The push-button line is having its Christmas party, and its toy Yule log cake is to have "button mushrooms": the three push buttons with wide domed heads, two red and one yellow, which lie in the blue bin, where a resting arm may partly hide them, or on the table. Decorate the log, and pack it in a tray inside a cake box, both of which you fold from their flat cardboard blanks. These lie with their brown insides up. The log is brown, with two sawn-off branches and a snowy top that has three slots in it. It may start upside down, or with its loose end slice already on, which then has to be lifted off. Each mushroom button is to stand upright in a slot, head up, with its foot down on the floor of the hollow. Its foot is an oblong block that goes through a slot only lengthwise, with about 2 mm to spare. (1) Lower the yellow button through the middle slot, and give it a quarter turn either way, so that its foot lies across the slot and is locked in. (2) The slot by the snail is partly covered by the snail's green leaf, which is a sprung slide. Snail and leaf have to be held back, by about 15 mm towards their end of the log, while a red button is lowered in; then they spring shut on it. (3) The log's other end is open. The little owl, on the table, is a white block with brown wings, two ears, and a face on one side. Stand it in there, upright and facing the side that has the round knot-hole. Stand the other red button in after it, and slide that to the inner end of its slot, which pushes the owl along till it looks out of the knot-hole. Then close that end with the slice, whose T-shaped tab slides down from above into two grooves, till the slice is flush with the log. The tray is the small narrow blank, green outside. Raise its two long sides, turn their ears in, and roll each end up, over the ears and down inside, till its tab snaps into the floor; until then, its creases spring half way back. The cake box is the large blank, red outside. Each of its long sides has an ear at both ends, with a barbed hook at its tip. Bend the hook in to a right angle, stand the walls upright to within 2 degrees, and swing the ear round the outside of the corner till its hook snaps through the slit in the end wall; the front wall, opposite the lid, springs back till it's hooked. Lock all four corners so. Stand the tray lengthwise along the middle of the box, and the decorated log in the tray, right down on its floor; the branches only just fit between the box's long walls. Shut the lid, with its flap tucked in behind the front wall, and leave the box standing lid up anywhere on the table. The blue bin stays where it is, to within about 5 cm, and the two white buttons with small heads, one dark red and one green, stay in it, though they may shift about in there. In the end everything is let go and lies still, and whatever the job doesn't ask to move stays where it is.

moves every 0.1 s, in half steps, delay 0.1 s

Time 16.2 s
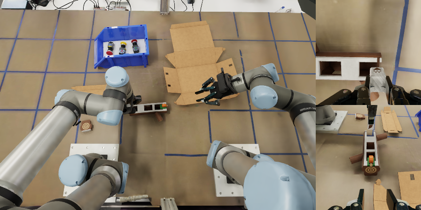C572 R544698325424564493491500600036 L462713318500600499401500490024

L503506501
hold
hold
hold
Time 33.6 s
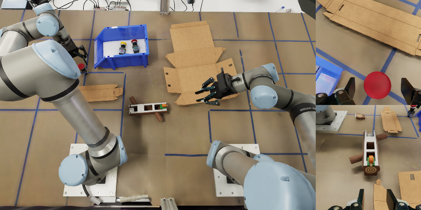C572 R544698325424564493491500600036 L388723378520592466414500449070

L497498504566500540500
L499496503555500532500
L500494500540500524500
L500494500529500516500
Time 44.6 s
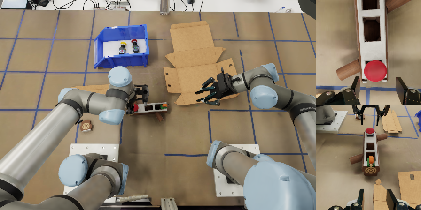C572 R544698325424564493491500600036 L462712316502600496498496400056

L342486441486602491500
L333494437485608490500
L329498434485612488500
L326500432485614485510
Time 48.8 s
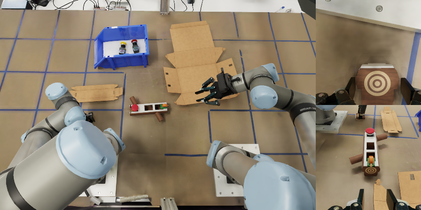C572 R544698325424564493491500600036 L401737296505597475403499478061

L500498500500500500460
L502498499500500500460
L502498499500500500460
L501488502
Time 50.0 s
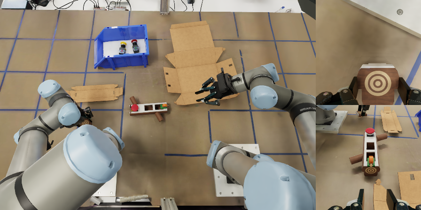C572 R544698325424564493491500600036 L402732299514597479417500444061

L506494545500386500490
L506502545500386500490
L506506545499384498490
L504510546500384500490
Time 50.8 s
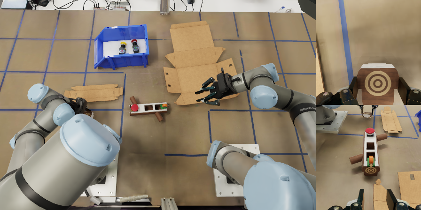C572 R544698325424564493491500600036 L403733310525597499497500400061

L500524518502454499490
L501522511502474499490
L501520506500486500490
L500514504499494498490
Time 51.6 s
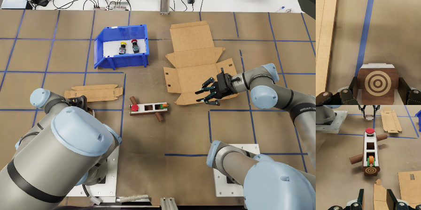C572 R544698325424564493491500600036 L403736312526597504518500402061

L500500500500500500515
L500500500499500507515
L498500501497500515500
L497498499494500535500
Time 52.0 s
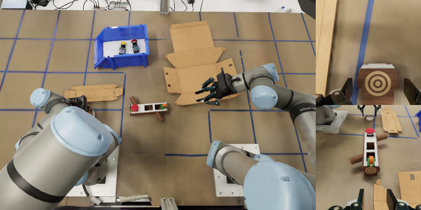C572 R544698325424564493491500600036 L403737312524597504518500402076

L495496498490500553500
L493494499487500570500
L493492499487500582500
L491490500486500589500
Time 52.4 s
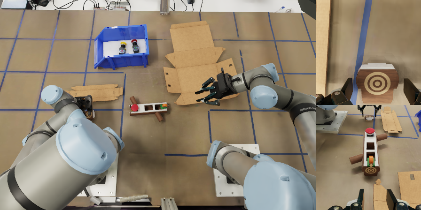C572 R544698325424564493491500600036 L403737312502600499517498402076

L491488500486500593500
L492486502488500592500
L492486502488500592500
L492486506491502582500
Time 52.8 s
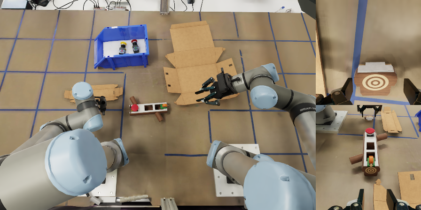C572 R544698325424564493491500600036 L402736311465593491518498402076

L494488506491502573500
L497490506495502555500
L498492505495502541500
L497494504498502526500
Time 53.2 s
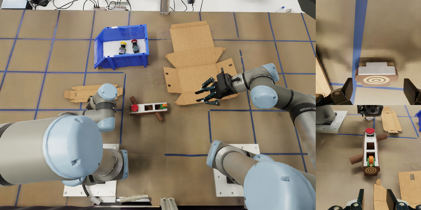C572 R544698325424564493491500600036 L401735311440580489518499402076

L499496503499500514500
L498496501499500507500
hold
hold
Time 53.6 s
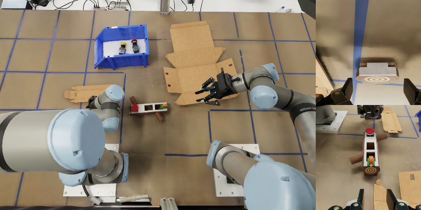C572 R544698325424564493491500600036 L401734311436576488518500402076

hold
hold
hold
L501504502
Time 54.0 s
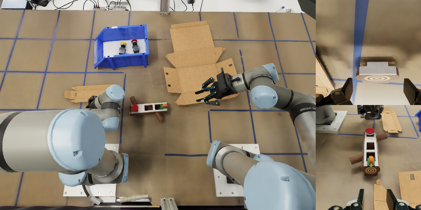C572 R544698325424564493491500600036 L401734311435575488518500402076

L499506503500498500500
L499506503
L501504502
L500502500500498500460
L500502500500498500460
L500502500500500500460
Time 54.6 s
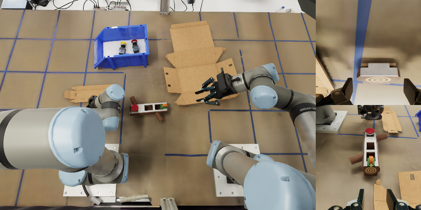C572 R544698325424564493491500600036 L401735312435575487519500402076

hold
L500500500500500500460
L500500500500500500460
L500488500500500500460
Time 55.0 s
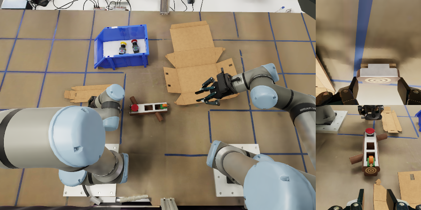C572 R544698325424564493491500600036 L401735312435575487519500402061

L500478500500500500460
L500460500
L500446500
L500448500
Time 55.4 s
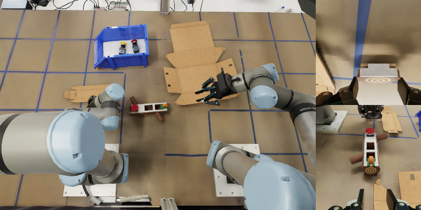C572 R544698325424564493491500600036 L401732312435575487519500402061

L500454500
L500466500
L500478500
L500488500
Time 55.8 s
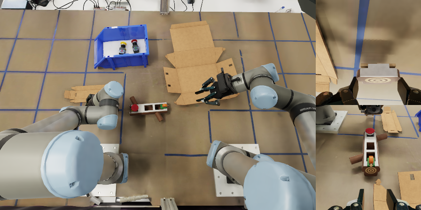C572 R544698325424564493491500600036 L401727312435575487519500402061

L500494500
L501496502
hold
hold
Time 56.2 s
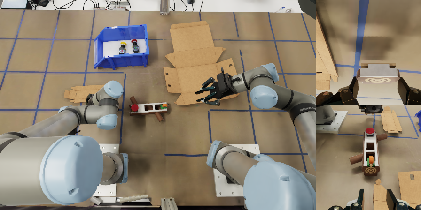C572 R544698325424564493491500600036 L401726312435575487519500402061

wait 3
L512498501502500490490
L523496501502500483490
L554486503505502459490
L582478506508504439490
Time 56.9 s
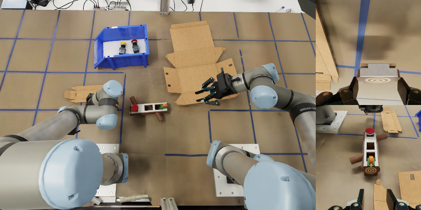C572 R544698325424564493491500600036 L403726312439578488519500402061

L614470510511506417490
L636464514514506402490
L651466515515506392490
L659470518517506387490
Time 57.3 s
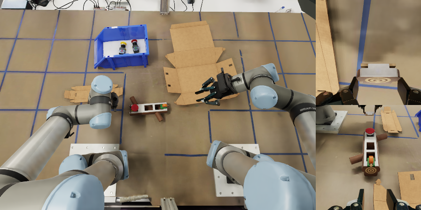C572 R544698325424564493491500600036 L416723313469595492517497401061

L662482520519506386490
L662492520520506383490
L655500520519506390490
L645506518517506396490
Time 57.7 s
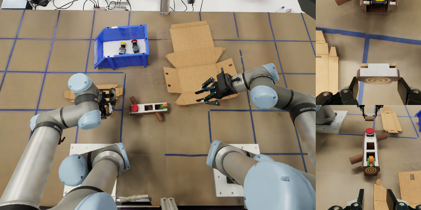C572 R544698325424564493491500600036 L436722315517599499513497401061

L624506516516504410490
L607508514513504423490
L580506510509502441490
L558506508506500456490
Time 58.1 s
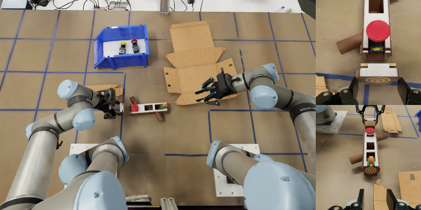C572 R544698325424564493491500600036 L450722316551586504509499400061

L537504505504500473490
L522504502502500483490
L512502501502500492490
L506502499
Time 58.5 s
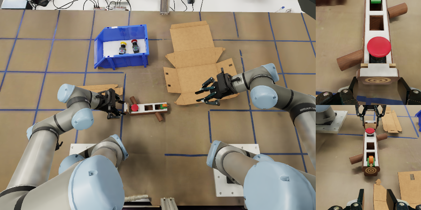C572 R544698325424564493491500600036 L455723317560580505509500400061

hold
hold
hold
hold
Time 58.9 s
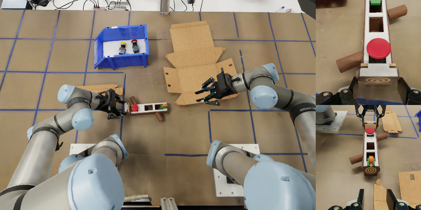C572 R544698325424564493491500600036 L455723317561579506509500400061

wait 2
L503502501
L507502501
L509502500
L511504499
L511504499497500499490
L511504499
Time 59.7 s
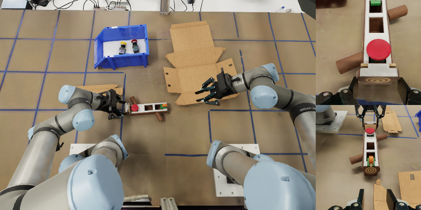C572 R544698325424564493491500600036 L456723317561579506509500400061

L509502500
L506502499
L504504500
L503506501
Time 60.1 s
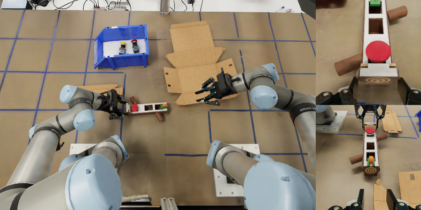C572 R544698325424564493491500600036 L457724317561579505509499400061

L503506501
L502508499
L502508499
L502508499
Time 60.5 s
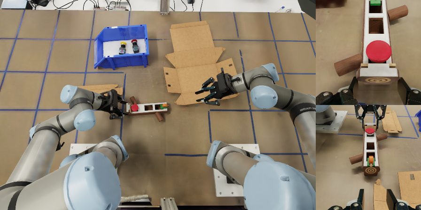C572 R544698325424564493491500600036 L457724317561579505509499400061

L500506500
L500506500
L500508500
L500508500
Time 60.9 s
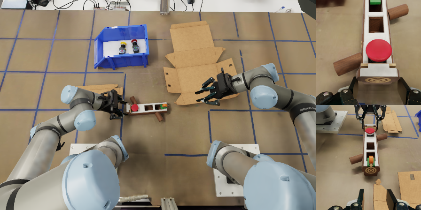C572 R544698325424564493491500600036 L457725317561579505509499400061

L502506499
L502506499
L502508499
L500508500
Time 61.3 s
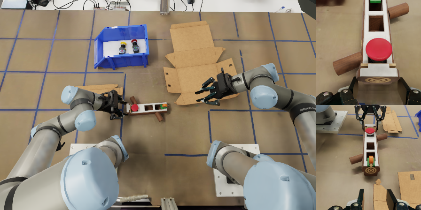C572 R544698325424564493491500600036 L457726317561579505509499400061

L500508500
L500504500
hold
hold
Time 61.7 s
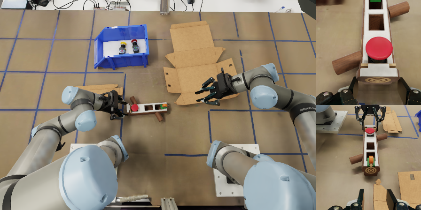C572 R544698325424564493491500600036 L457727317561579505509499400061

hold
L500506500
L500510500
L500512500
L500514500
L500514500
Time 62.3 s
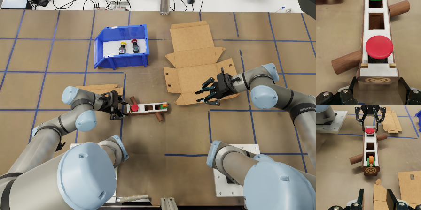C572 R544698325424564493491500600036 L457728317561579505509499400061

L500510500
L500510500
L500508500
L500508500
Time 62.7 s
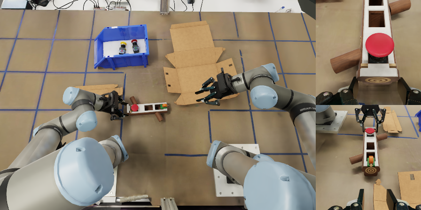C572 R544698325424564493491500600036 L457729317561579505509499400061

L499508498
L499508498
L499508498
L500510500
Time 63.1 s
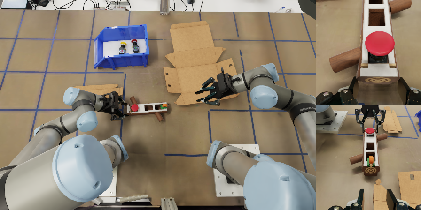C572 R544698325424564493491500600036 L457730317561579505509499400061

L500510500
L500508500
L500508500
L500508500
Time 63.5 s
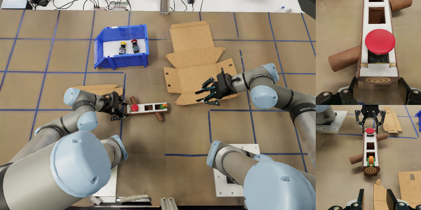C572 R544698325424564493491500600036 L457731317561579505509499400061

L500506500
L500506500
L500506500
L499504498
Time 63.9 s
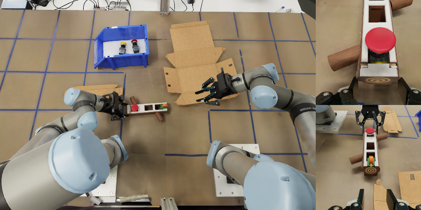C572 R544698325424564493491500600036 L457732317561579505509499400061

L499504498
hold
hold
hold
L499502498499500498519
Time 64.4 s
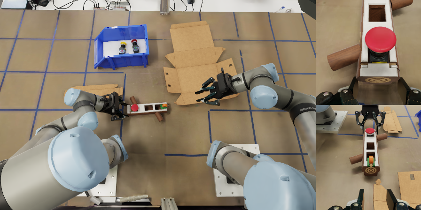C572 R544698325424564493491500600036 L457732317561579505509499400061

L499502498499500498519
L499502498500500500519
L499502498500500500519
L492486498500500500519
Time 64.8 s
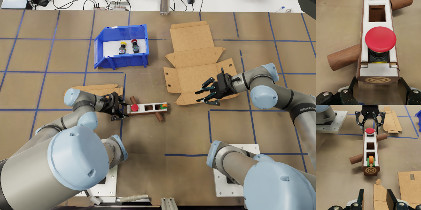C572 R544698325424564493491500600036 L457732317562579505509499400075

L486468499500500500505
L468422499498498501500
L453380500496496502500
L457336509484486508500
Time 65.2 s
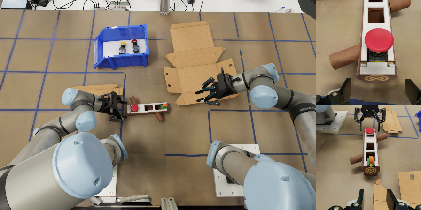C572 R544698325424564493491500600036 L455727317562579505510498400080

L466304518472476515500
L477316555462462522500
L485338587455452531500
L487384638451442535500
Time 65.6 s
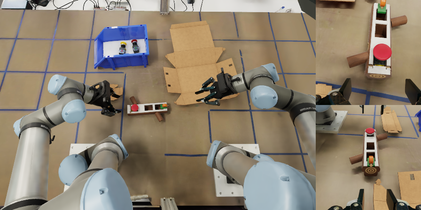C572 R544698325424564493491500600036 L450706321556583502521488403080

L488426678449436541500
L488458712448430543500
L488480733446428544500
L488492746450426547494
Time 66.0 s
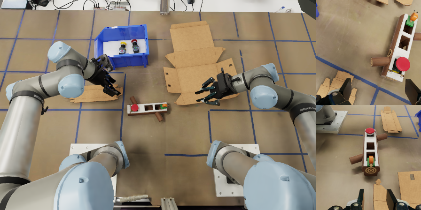C572 R544698325424564493491500600036 L448697342542591495549473417080

L488500751453424548494
L487502753459424551485
L486504752463422554485
L486506747465422554479
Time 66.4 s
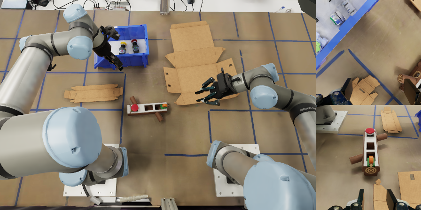C572 R544698325424564493491500600036 L446696372526596487577472443074

L487510740468422555482
L489530710473428551483
L490548682476434549487
L492572631482446539492
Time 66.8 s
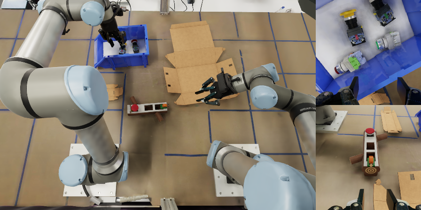C572 R544698325424564493491500600036 L444698400509597480595485473055

L496590590486456534500
L499584553491470525500
L501572531494478519500
L500548518497488511500
